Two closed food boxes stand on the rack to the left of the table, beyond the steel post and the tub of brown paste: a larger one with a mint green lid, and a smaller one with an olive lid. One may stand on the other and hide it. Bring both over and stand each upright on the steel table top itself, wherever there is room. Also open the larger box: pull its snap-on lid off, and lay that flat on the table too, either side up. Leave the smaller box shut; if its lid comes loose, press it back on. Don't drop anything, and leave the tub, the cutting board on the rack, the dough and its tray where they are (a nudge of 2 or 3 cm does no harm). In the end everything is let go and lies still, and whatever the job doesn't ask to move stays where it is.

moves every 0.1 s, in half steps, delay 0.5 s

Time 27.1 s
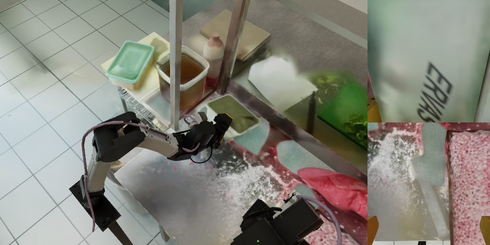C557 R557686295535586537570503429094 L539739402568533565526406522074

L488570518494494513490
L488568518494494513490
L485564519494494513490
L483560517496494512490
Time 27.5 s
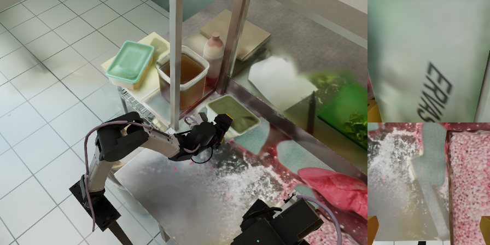C557 R557686295535586537570503429094 L539740403568533566525406522074

L483556517496494512490
L482556516494494513490
L482558516496494515490
L482560516495494516490
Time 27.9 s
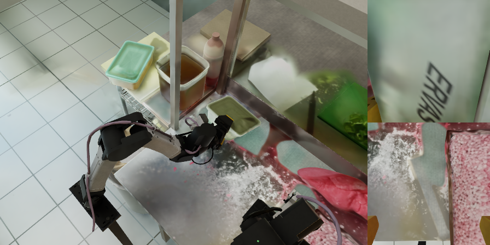C557 R557686295535586537570503429094 L540743403568533566525406522074

L482554513496494515490
L485536509497496510490
L490518502498498506490
L493510499
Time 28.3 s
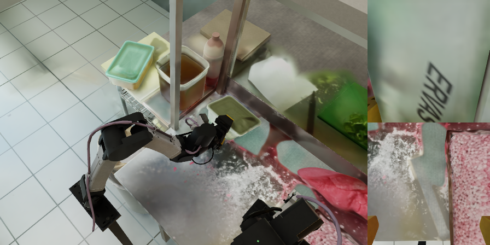C557 R557686295535586537570503429094 L540743404568532566524405521074

L494510498
L494510498
L496510499495500509520
L499512502491500511520
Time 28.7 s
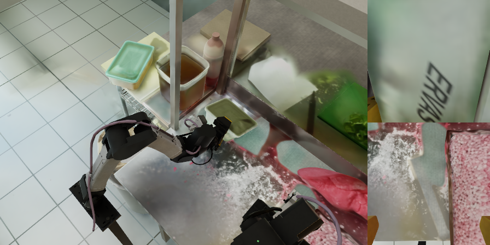C557 R557686295535586537570503429094 L539749406565536567528407523074

L503512505483500517518
L503522505474500526500
L501534506467500532500
L496544499460500534500
L486556489458502536500
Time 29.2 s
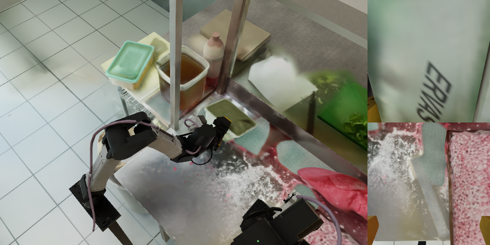C557 R557686295535586537570503429094 L539749406565536567528407523084

L476570478458502536500
L465584467462504534500
L457588458467504532500
L451582453472504526500
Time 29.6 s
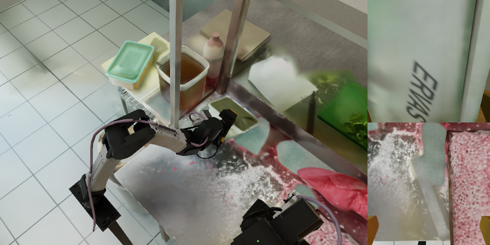C557 R557686295535586537570503429094 L543744410562543566532410528093

L449572449475502521500
L442566441478502518500
L443546437482502513500
L443512437488502506500
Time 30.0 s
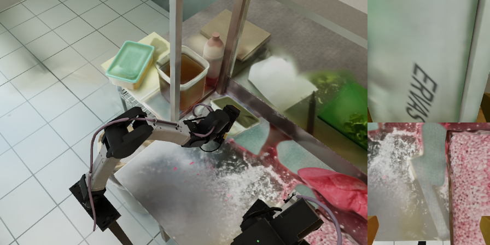C557 R557686295535586537570503429094 L543746410558553562539415536093

L450486432493502499500
L437466419499504494500
L423460410503502493500
L408472416503504497500
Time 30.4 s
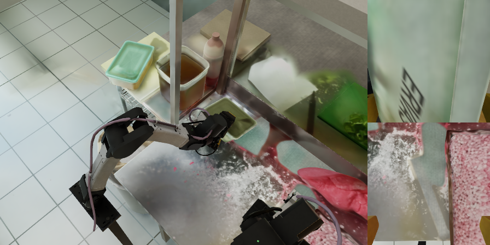C557 R557686295535586537570503429094 L536754407553561559545421541093

L409480432501504498500
L411496444
L404510459497504507500
L399518466495506509500
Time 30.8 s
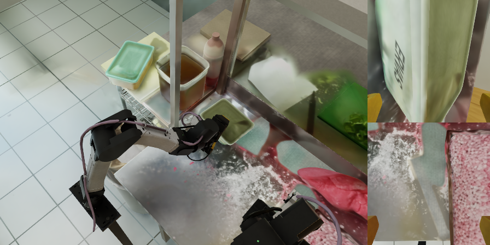C557 R557686295535586537570503429094 L529746398558555560541416537093

L396522473497506510500
L394528485495506509500
L397532494492506509500
L398540495492506509500
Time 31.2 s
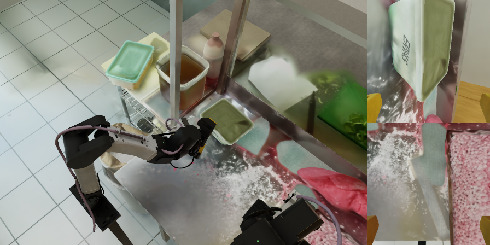C557 R557686295535586537570503429094 L518736391562547563534412532093

L404544498491508508500
L409548499490508510500
L412552501488508508500
L418552506487508507500
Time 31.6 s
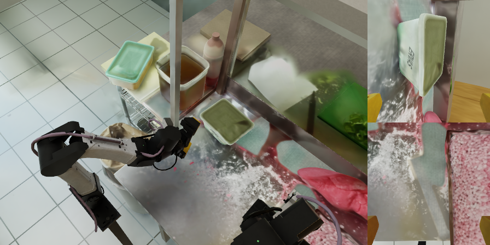C557 R557686295535586537570503429094 L505733391562543565531410530093

L423556510488508506500
L429556512486508504500
L438556514486508504500
L445552517486508502500
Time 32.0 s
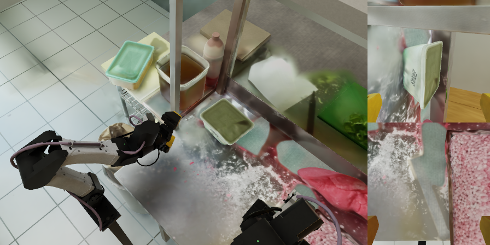C557 R557686295535586537570503429094 L489731397560540570528408529093

L451548520488508498500
L451556522487508497500
L454562522486508499500
L457560525484508497500
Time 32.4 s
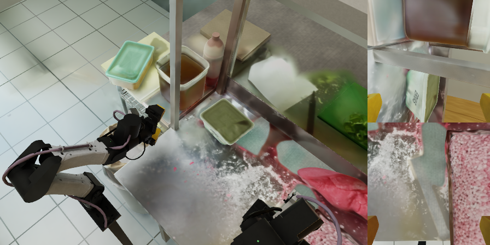C557 R557686295535586537570503429094 L473732406555538575524408530093

L460556521488510496500
L460550524491510492500
L460542527493510492500
L460536527498512490500
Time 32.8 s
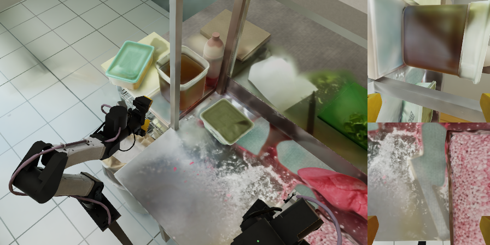C557 R557686295535586537570503429094 L462732417550534579519406529093

L461528530500512490500
L461524533502512488500
L462522531504514488500
L461524530506516487500
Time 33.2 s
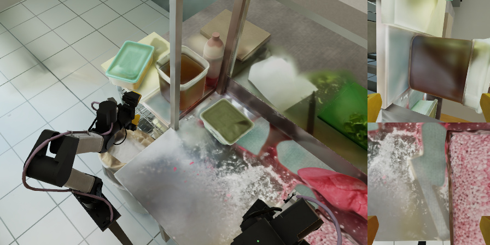C557 R557686295535586537570503429094 L450737426546534582516406530093

L460526527507516488500
L460526527507516488500
L463524527509518489500
L463524527509518489500
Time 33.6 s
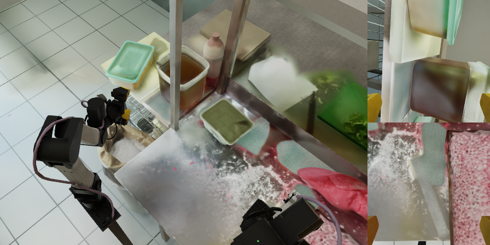C557 R557686295535586537570503429094 L439739435544529585512404526093

L467528522508518491500
L475530516505518491500
L494530501499518492500
L498532499498518490500
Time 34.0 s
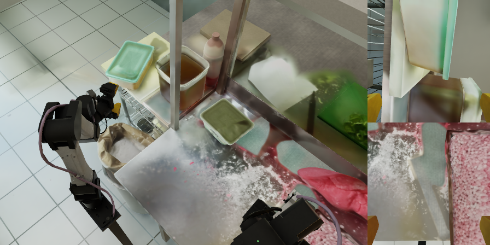C557 R557686295535586537570503429094 L426741444543520588509402518093

L500536497495518491500
L497542497492516488500
L498542493489514488500
L503542490487514487500
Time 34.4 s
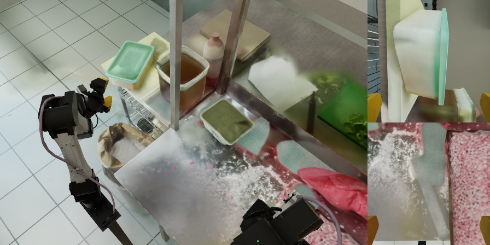C557 R557686295535586537570503429094 L418741450543512590508401509093

L508542491486514486500
L508546491483514486500
L506546489483514486500
L506548489483514486500
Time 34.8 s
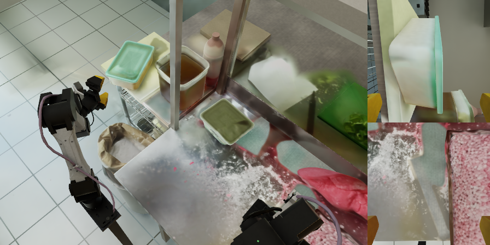C557 R557686295535586537570503429094 L413740453544505590510400501093

L507548488483512486500
L511550486480512487500
L517548483480512487500
L517546483480512487500
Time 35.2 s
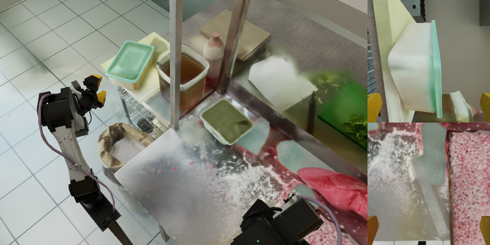C557 R557686295535586537570503429094 L411740455545503589510400498093

L519548482477512487500
L517550483477512487500
L518548484477512487500
L518548484477512487500
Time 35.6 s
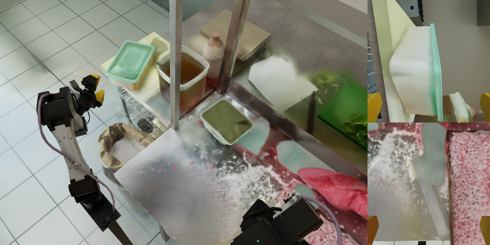C557 R557686295535586537570503429094 L409740456545500589510401496093

L515546484479510488500
L513538487480508489500
L509530489483504492500
L503522493488502496500
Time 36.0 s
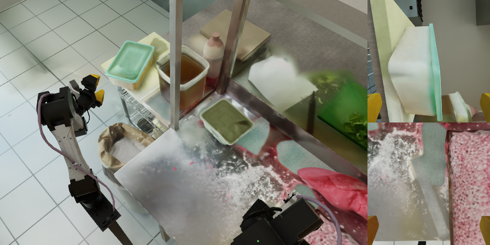C557 R557686295535586537570503429094 L409740456546500589509401496093

L502516494493500497500
L501510496
L500504497
hold
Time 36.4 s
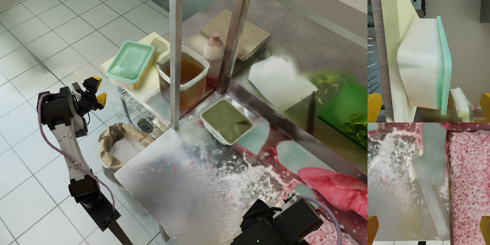C557 R557686295535586537570503429094 L411744455550504587505400502093

hold
hold
L504498508
L510496516
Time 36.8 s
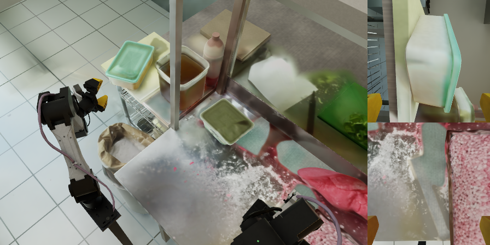C557 R557686295535586537570503429094 L412746454550506586503400505093

L521494535506500499500
L530490552507500498500
L538488564510500498500
L536482564511498499500
L521482548508496499500
L515484542508494499500
L512486540507494501500
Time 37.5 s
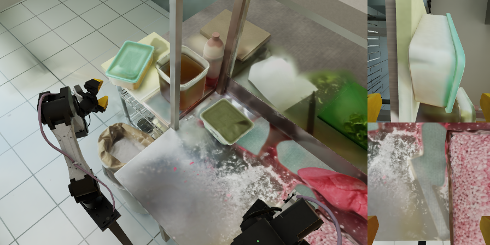C557 R557686295535586537570503429094 L413748456551506586502400506093

L516490541507496501500
L517490537507496501500
L515490533506496499500
L513490531506496499500
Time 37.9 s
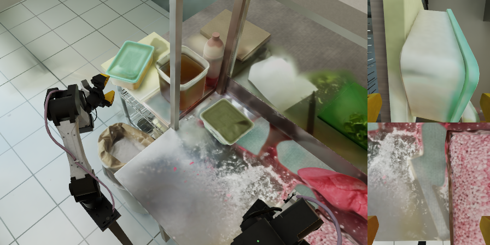C557 R557686295535586537570503429094 L418747462552504585501400504093

L512488527506498499500
L513488528506498499500
L513488528504498501500
L513488526
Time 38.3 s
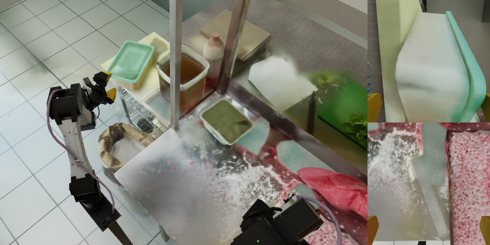C557 R557686295535586537570503429094 L420748466552503586501400503093

L511488522
L507488516506498502500
L507488516506498502500
L506488515507498501500
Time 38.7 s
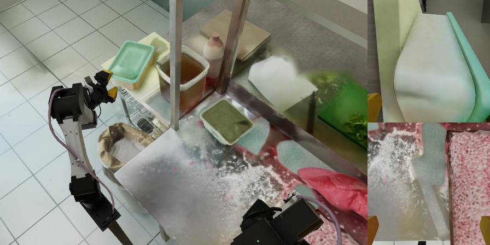C557 R557686295535586537570503429094 L420748468552502586500400502093

L507486516507498501500
L506488512506498502500
L505488507
L500492503
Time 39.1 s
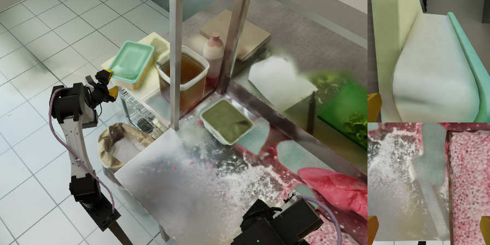C557 R557686295535586537570503429094 L421748469552503586500400503093

L499492502
L499492502
L500492500
L500492500
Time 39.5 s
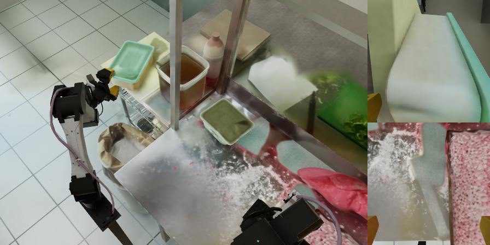C557 R557686295535586537570503429094 L422748470551502586501400502093

L500494500503500500460
L500494500503500500460
L501500498500500500460
L501502498498500499460
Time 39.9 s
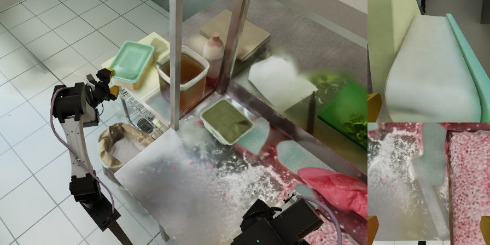C557 R557686295535586537570503429094 L422748470551502586501400501093

L501502498498500499460
L501490498
L501480498502500501490
L501456498504500501490
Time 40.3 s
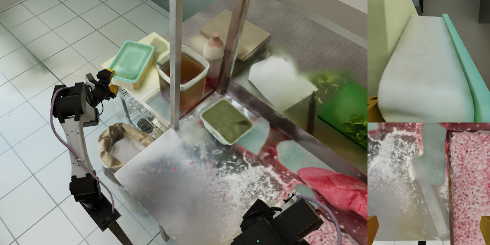C557 R557686295535586537570503429094 L422746471551500586501400500075

L503430497506500502490
L503406497510500503490
L501384496513500503490
L499380494519502502490
L498376496524502502490
L498382496527502501490
L500384497528502500490
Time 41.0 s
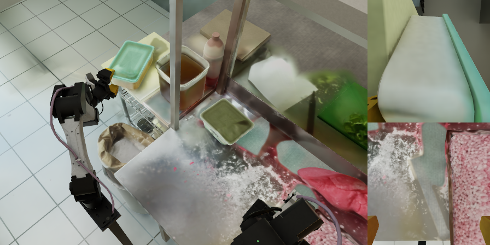C557 R557686295535586537570503429094 L422745471550503586502400502075

L500386497531502499490
L498388496531502499490
L498388496531502499490
L498388496531502499490
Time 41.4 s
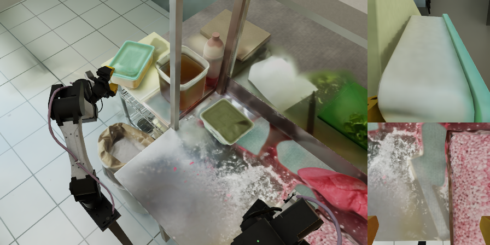C557 R557686295535586537570503429094 L422743471550507586503400507075

L500390497531502499490
L503394500533502501490
L503396500534504502490
L503400503536502503490
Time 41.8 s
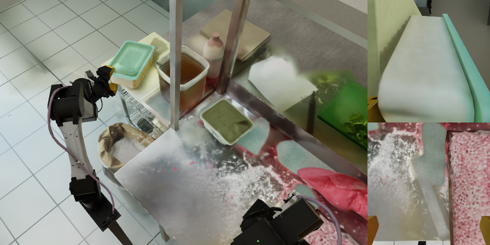C557 R557686295535586537570503429094 L422743471550508586503400507075

L503404503539502506490
L503408503541504507490
L503410503542502508490
L503414503541502510490
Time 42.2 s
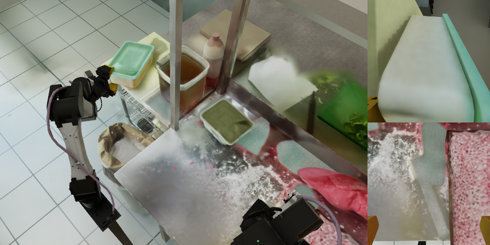C557 R557686295535586537570503429094 L422742470550510586501401511075

L503418503541502510490
L502424504539502508490
L502430504538502510490
L500434503537502509490
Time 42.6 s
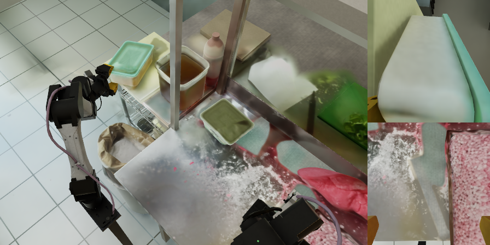C557 R557686295535586537570503429094 L422741470550510586499401513075

L499434504537500509490
L499436504537500509490
L498434506537500509490
L499434504537500509490
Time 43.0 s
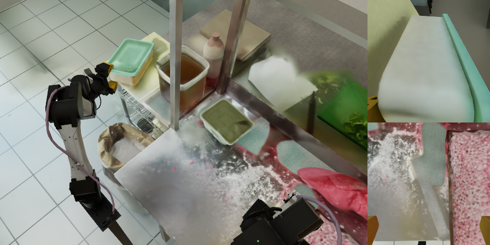C557 R557686295535586537570503429094 L422738470550509586499401511075

L496432499535500508490
L493430489532500508490
L485422465525500510490
L476412437518498512490
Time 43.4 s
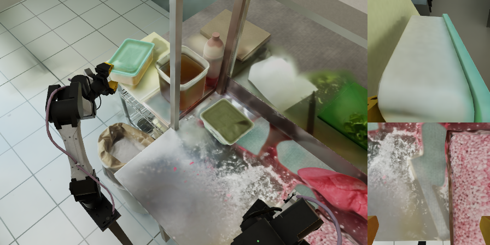C557 R557686295535586537570503429094 L422738470551509586500401510075

L472418429516498513490
L473434419507498513490
L478460418497500513490
L481490408484500513490
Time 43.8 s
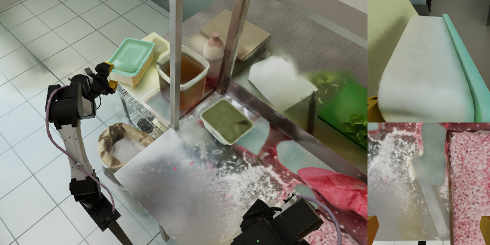C557 R557686295535586537570503429094 L422737470551508586501400509075

L486510402476500511490
L490524400470500512490
L495532401467502509490
L502534399467504509490
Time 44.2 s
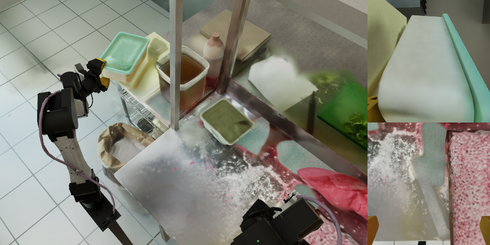C557 R557686295535586537570503429094 L418723461549507587506400505075

L507538398465506508490
L513542398465506505490
L520546398466508504490
L525550399466510501490
